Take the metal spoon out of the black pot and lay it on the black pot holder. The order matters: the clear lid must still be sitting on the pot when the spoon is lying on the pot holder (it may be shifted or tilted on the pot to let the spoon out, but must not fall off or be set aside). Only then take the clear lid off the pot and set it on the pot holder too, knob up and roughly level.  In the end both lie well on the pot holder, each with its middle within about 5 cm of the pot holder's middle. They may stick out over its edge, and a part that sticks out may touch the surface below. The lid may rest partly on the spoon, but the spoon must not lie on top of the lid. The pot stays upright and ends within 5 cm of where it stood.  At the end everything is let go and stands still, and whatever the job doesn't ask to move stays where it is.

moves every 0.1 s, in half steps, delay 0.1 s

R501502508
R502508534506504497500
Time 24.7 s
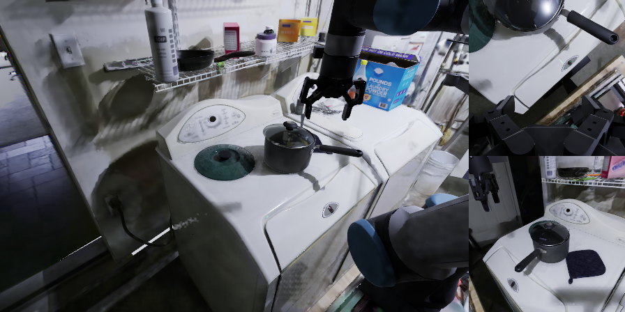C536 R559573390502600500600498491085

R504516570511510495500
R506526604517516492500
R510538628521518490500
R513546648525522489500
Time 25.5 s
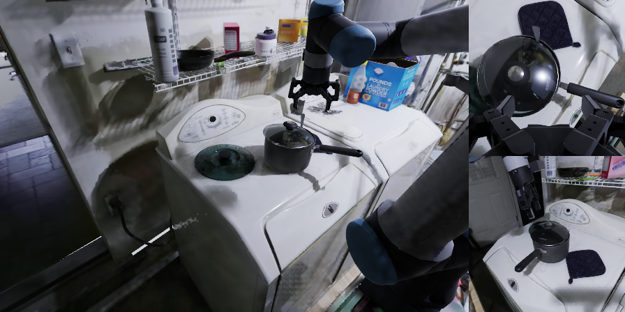C536 R562584432514596524595494468085

R526562624527528493500
R526558606526524495500
R524552584522520496500
R519540560518516496500
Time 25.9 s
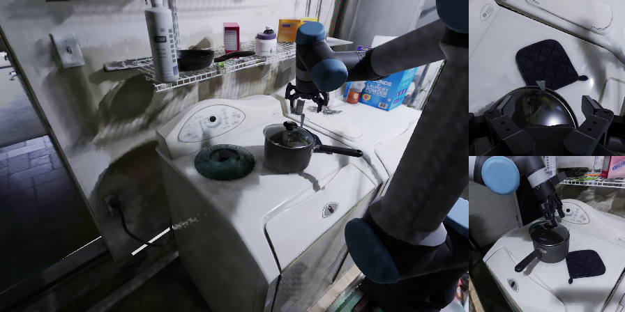C536 R566594454523589538588498453085

R514528535510510497500
R508514513504506500500
R502506502
R502506496
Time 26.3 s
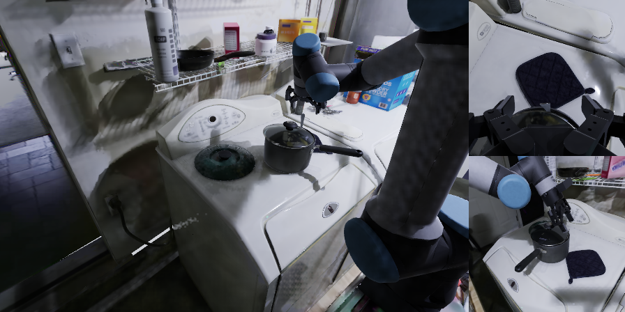C536 R568598461526586543585500447085

R502506498
R502504498
R500504498
hold
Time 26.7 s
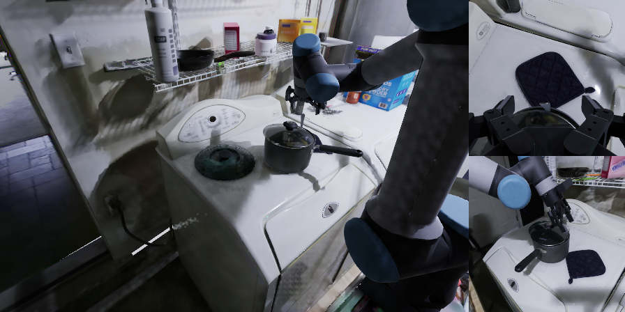C536 R568598461526587543585500447085

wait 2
R500514500500500500484
R498526500500500500484
R498528500498500500485
R498528500498500500483
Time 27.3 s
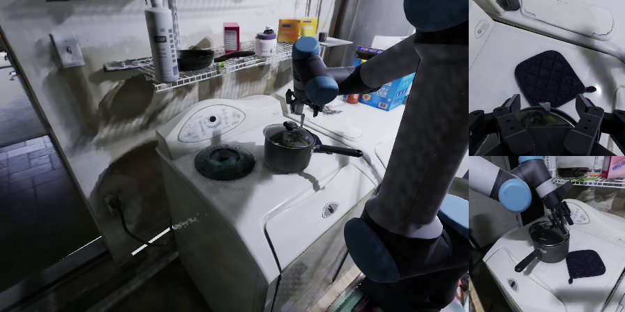C536 R568601461526587543585500447070

R498530502500500500485
R498528502500500500485
R498528502500500500479
R498530500500500500484
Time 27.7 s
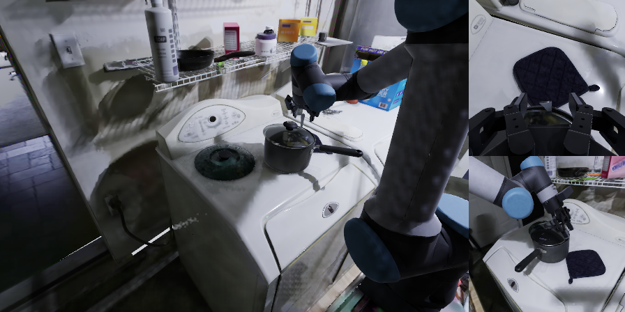C536 R568606461526587542585500447054

R498528500500500500485
R498516500500500500461
R498506500500498500462
R498502500500498500462
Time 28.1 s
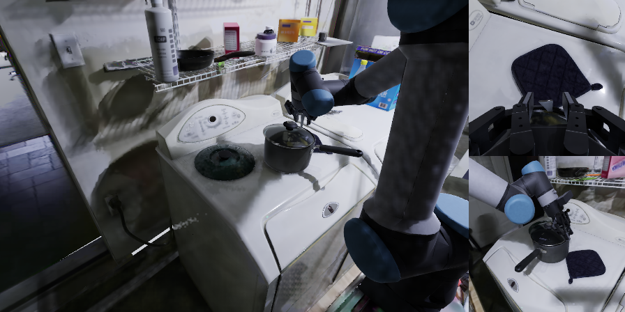C536 R568609461526587542585500447031

R498502498500500500476
R500502498500500500488
R500500500500500500488
R500500500498500500488
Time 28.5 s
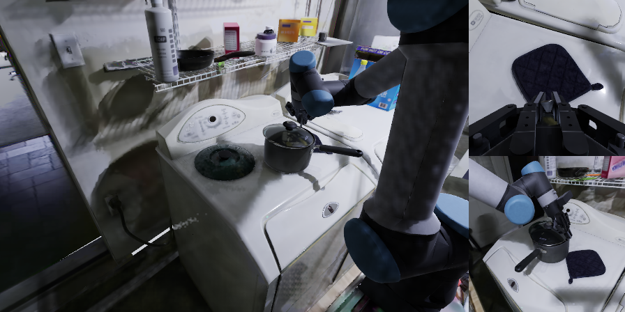C536 R568610461526587543585500447012

hold
hold
hold
hold
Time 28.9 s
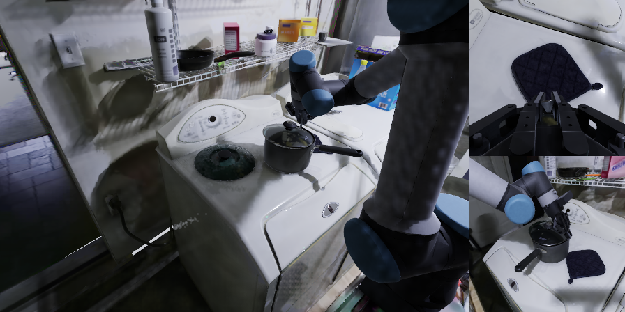C536 R568610461526587542585500447012

R501474506
R503448512
R506428515
R506426515
R506424515
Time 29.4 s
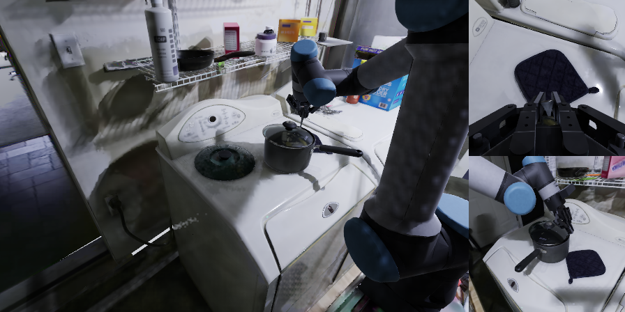C536 R568602463526587541585500447012

R506424515
R506424515
R506424515
R508426521
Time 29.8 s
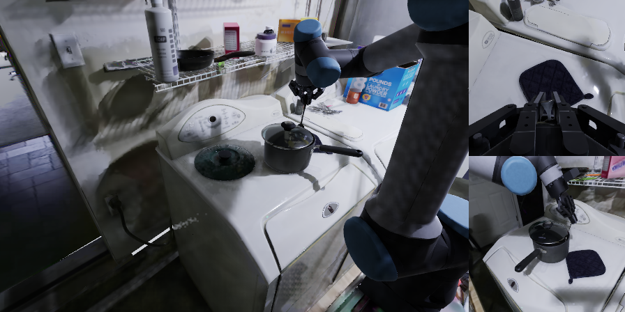C536 R569589466526587541585500447012

R513428525500504504490
R520438536499514512490
R527446543497524523490
R530454551495530527490
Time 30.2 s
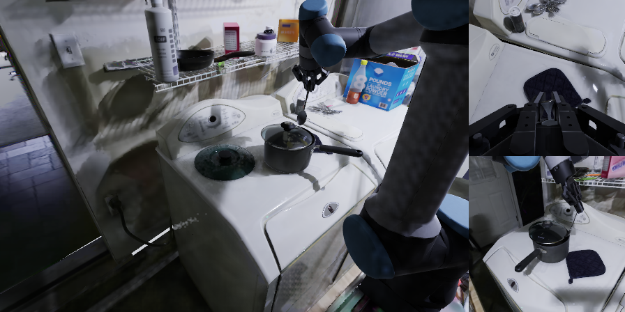C536 R572578471524589540582503443012

R532456551495530527490
R520472534498520516490
R510488515499508506490
hold
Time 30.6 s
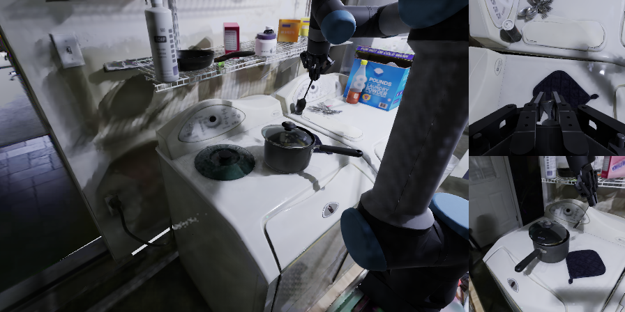C536 R576571478517592534571512431012

hold
hold
hold
R504512502500504504490
R513546507498516516490
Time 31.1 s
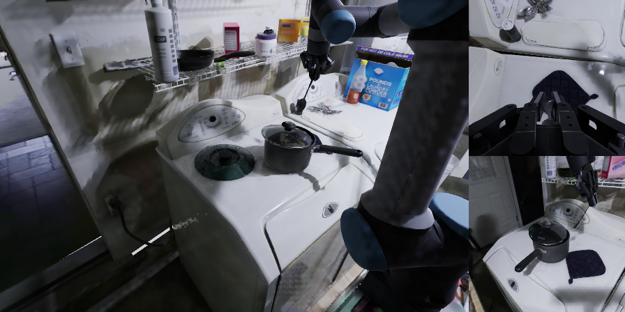C536 R576572478518592534571512431012

R529594509496534533490
R543638509491552547490
R555664502489566560490
R558676493486576568490
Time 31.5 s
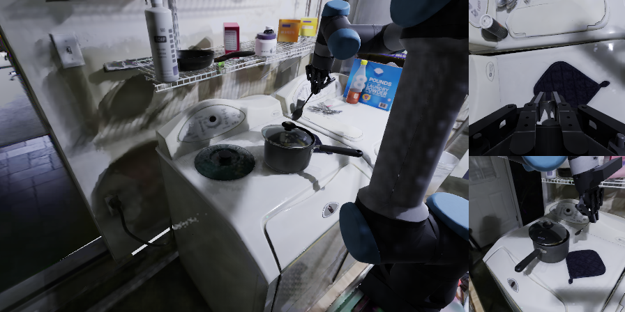C536 R582589480504596528550523416012

R558672481484582574490
R555658472482584574490
R550634464482582572490
R544608463482576569490
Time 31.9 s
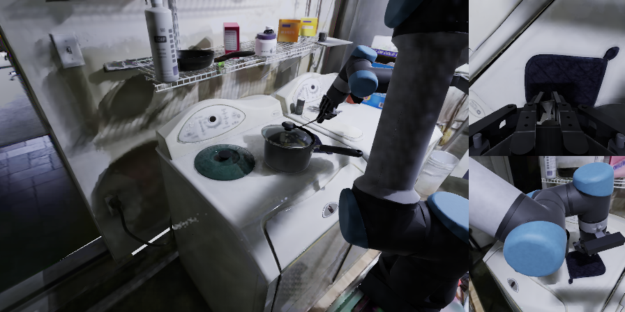C536 R592619476473593525490523403012

R534580464483566560490
R525554471487550548490
R516530480491532529490
R507514491495514513490
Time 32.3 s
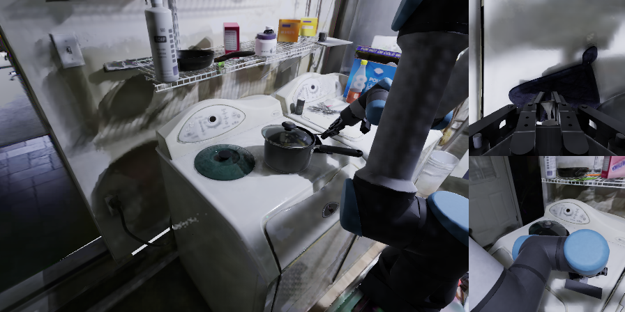C536 R598632471452582531449503414012

R502504496
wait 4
R500508500
R502516500
R500522500
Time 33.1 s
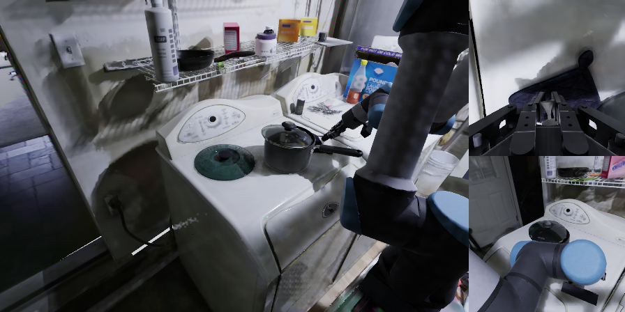C536 R598634470451581531446500416012

R500524498
R500516500500500500520
R500508500500500500520
R500502500500500500520
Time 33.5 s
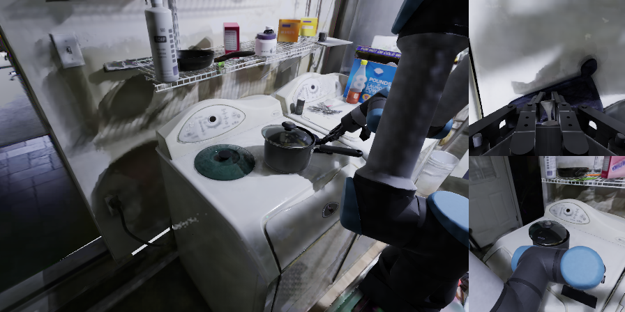C536 R598637470451581531446500416016

R500502498500500500512
hold
hold
hold
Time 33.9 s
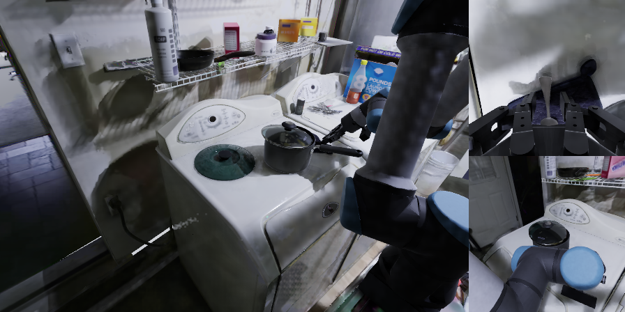C536 R598638470451581531446500416032

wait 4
R496472498500500500505
R492446497500500500505
R474420485495500491511
R459416476490500481506
R442410466483500472512
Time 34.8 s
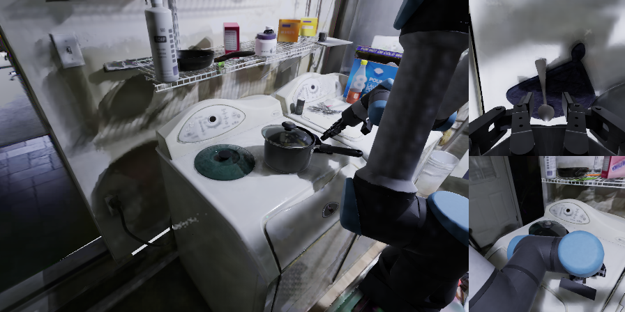C536 R596629468453583530446499416040

R438410465482500470506
R431410460482500470511
R431410460482500470506
R427414458483500474512
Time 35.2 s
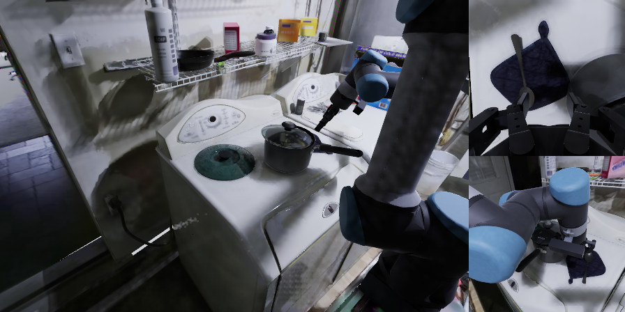C536 R584614461469593519446499416051

R423418456485500476508
R418424453490500479515
R416426451490500479509
R416430451490500481516
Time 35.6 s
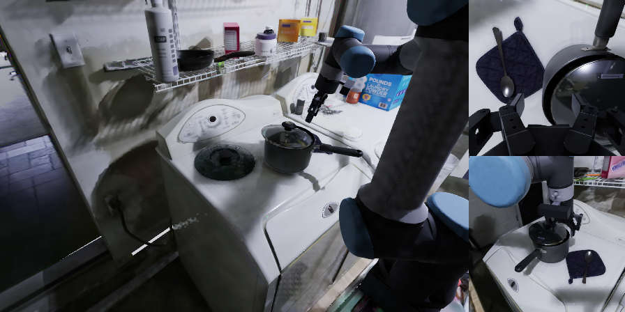C536 R571601452484598509446499416065

R414430451490500481509
R414430451490498481515
R414428449490498481508
R446452468492500487507
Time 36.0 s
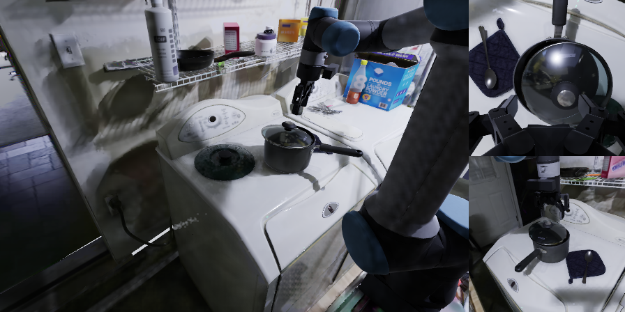C536 R555589443496600502446499416081

R476478487
hold
R498496500
R498496500
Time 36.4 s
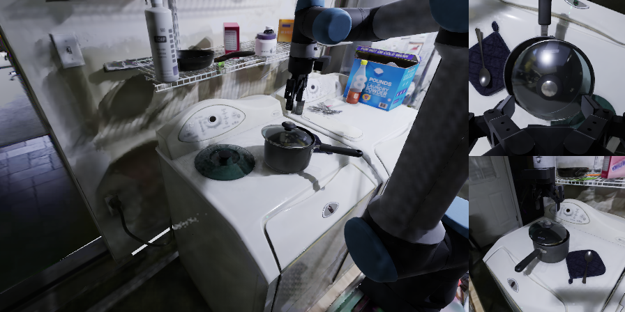C536 R551585441500600499446500416085

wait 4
R500510498500500502500
R498522498498500504500
R498530498
R498532500496500504500
R500534500496500504500
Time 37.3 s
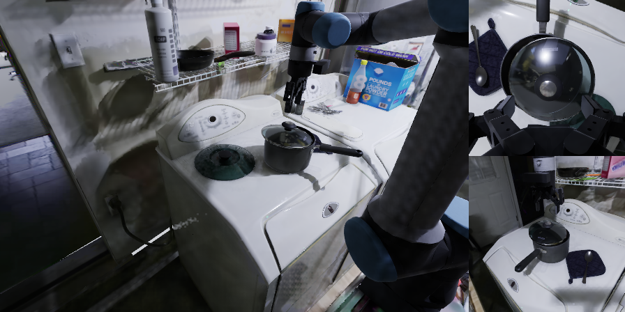C536 R550588440498600499446498416085

R500534498496500504500
R500534498496500504495
R500536498496500504495
R500536500496500504500
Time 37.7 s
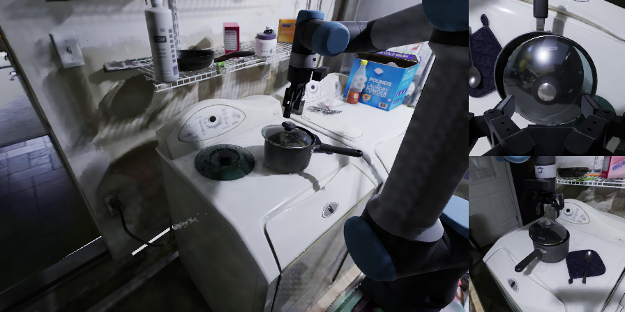C536 R550593440496600497446496416082

R500538498496500504500
R500538498494500505500
R500536498494500505500
R500536500496500504500
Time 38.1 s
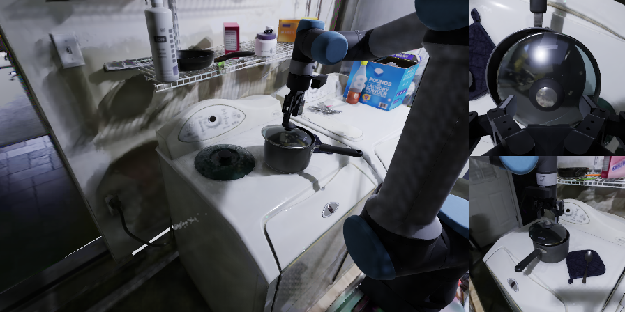C536 R549599440493600495446492416080

R502538498496500504500
R502538498
R502524498496500502460
R500512500498500502460
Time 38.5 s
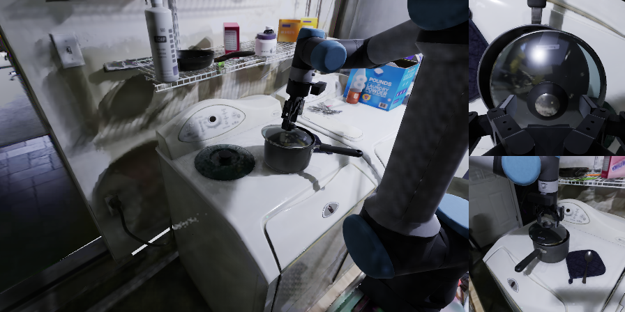C536 R549604440491599494446490416080

R502506498498500502460
R502506500500500500460
R502506498500500500460
R502506498498500500460
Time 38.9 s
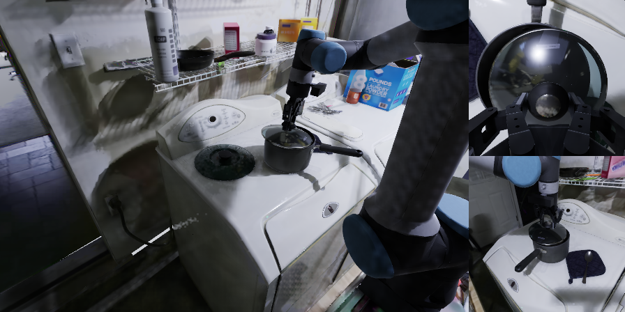C536 R549605440490599494447489416051

R502506498498500500460
R502506498
R502506498
R502506496
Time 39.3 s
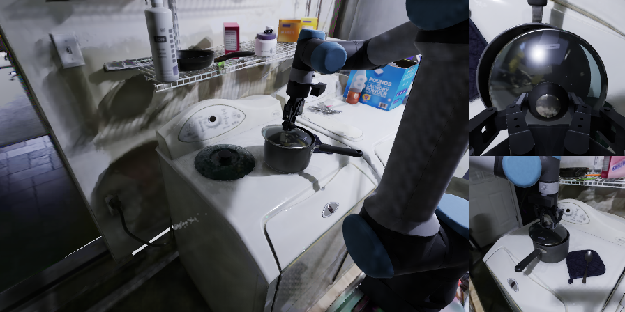C536 R549605440490599494447489416051

R502506496
R502488498
R502468498
R512454513502500496490
R523452528507500491490
R537452546510500485490
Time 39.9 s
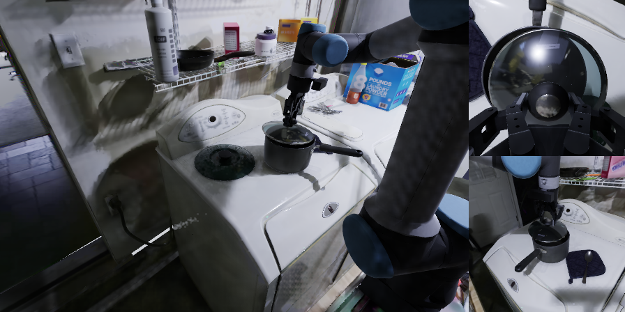C536 R550600441491599494446490416050

R544452553512500483490
R531466539509500489490
R514484519506500495490
hold
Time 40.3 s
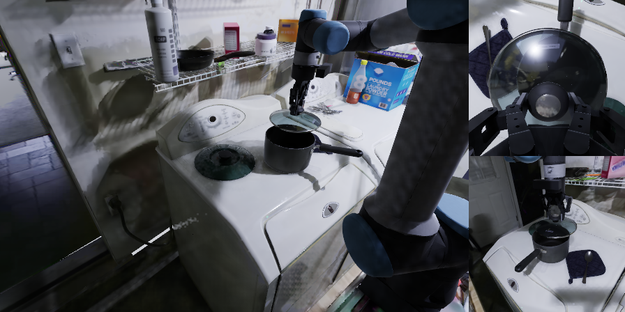C536 R556593449500600499446499416050

hold
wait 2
R528506549
R596530652
R672562738
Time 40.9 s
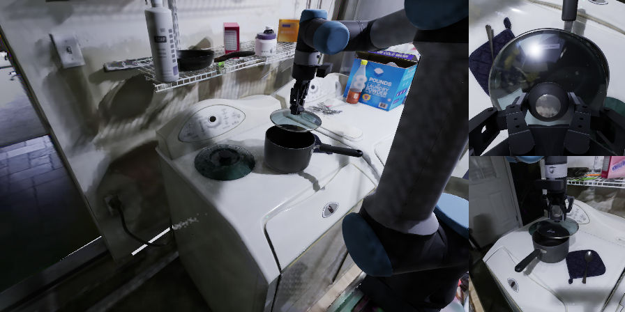C536 R559593454500600500446500416050

R635550676
R603542613
R539518540
R532514531
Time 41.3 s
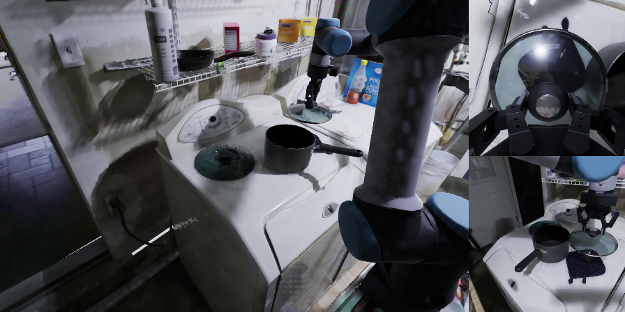C536 R581602483500600500446500416050

hold
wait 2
R498530502
R496598500
R493658495
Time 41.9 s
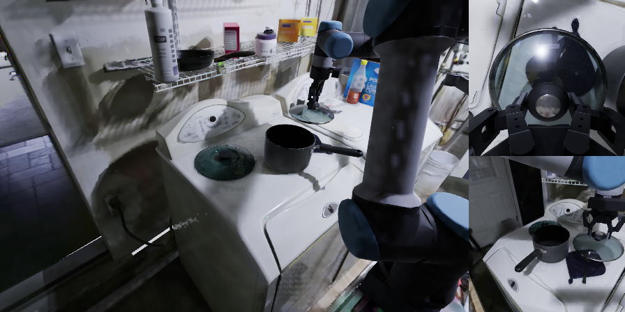C536 R583606485500600500446500416050

R494648487
R495582491
R497526494
R498504498
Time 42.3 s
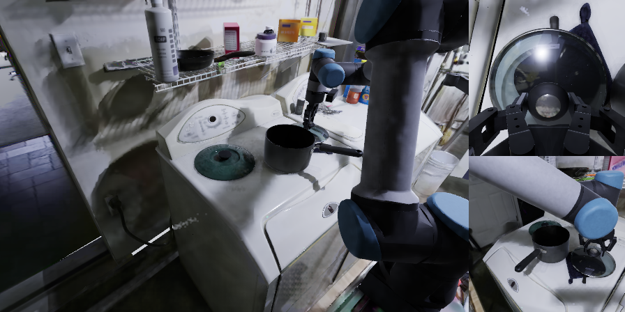C536 R583626484500600501446500416050

R498504498
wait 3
R498510500
R500520500
R500526500
R500528498
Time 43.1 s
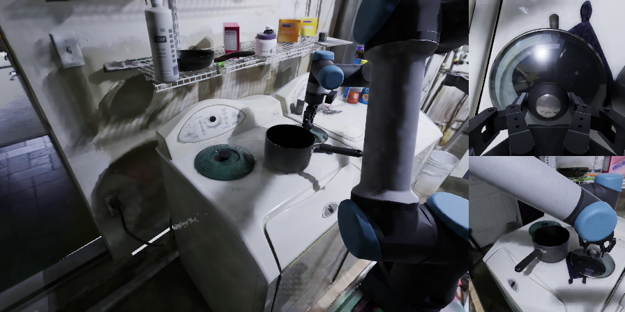C536 R582628484500600500446500416050

R500518498500500500526
R500510498498500500526
R500504498498500500526
R500504498498500500521
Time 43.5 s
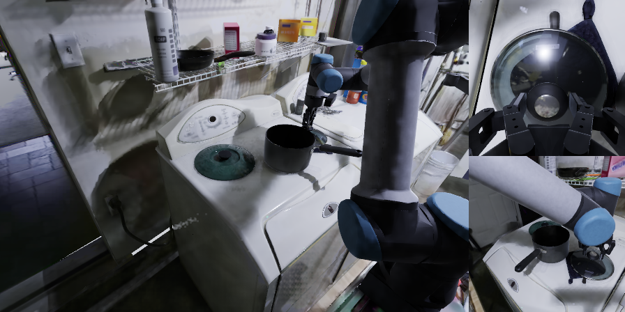C536 R582631484500600500446500416062

R500504498500500500508
hold
hold
hold
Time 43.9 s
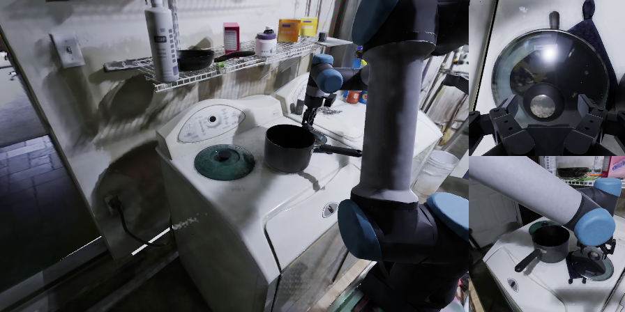C536 R582631484500600500446500416077

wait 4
R500482500500500500508
R500464500500500500508
R500430500500500500509
R500410502
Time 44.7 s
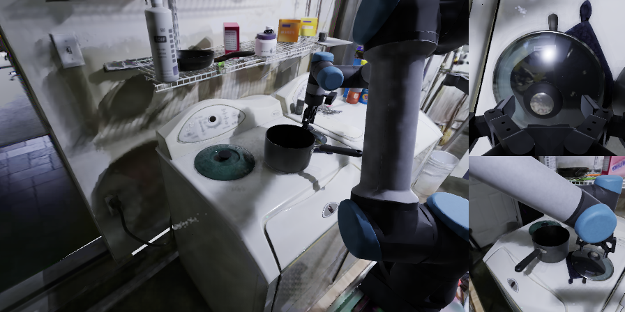C536 R582628483500600499446499416084

R500394504
R500392504
R500426504
R500462502
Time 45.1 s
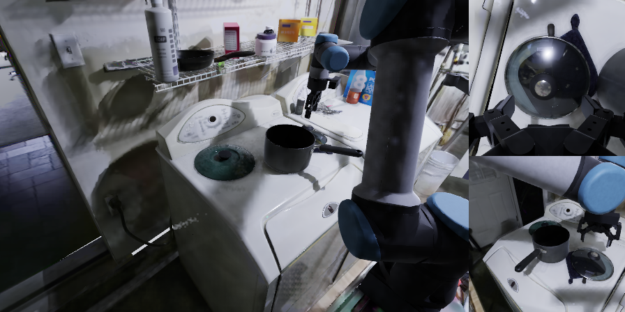C536 R582612483500600499446499416085

R500490502
R500490502
R500490502
R500490502
R500492502
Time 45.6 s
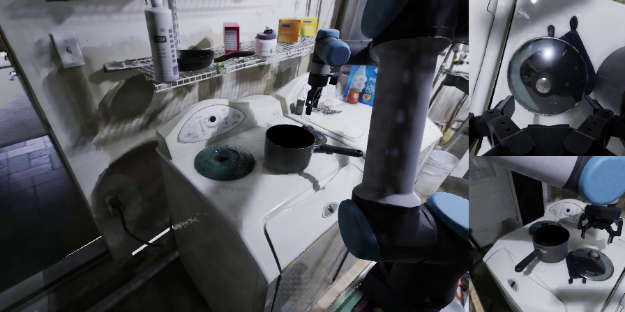C536 R582609483500600499446499416085

R500496502
hold
hold
hold
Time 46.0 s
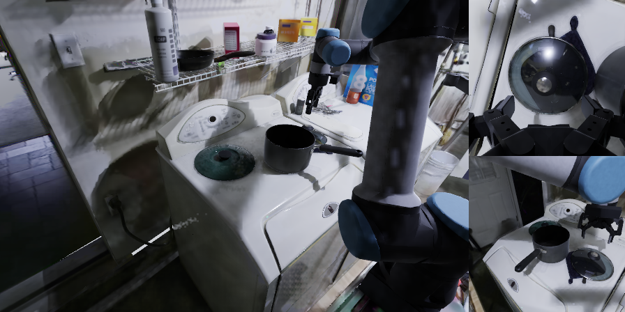C536 R582609484500600500446500416085

hold
hold
hold
hold
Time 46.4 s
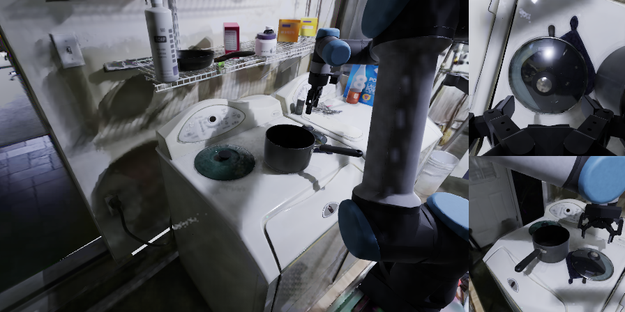C536 R582609484500600500446500416085

hold
hold
hold
hold
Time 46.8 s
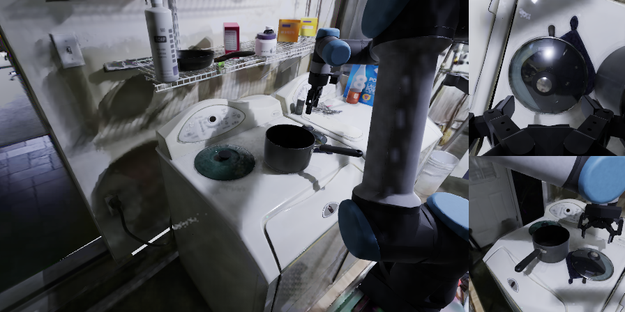C536 R582609484500600500446500416085

hold
hold
hold
hold
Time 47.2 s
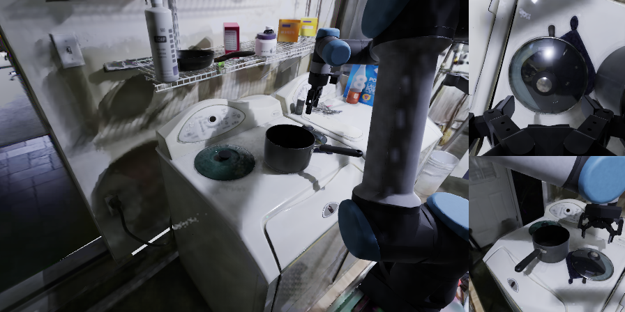C536 R582609484500600500446500416085

done
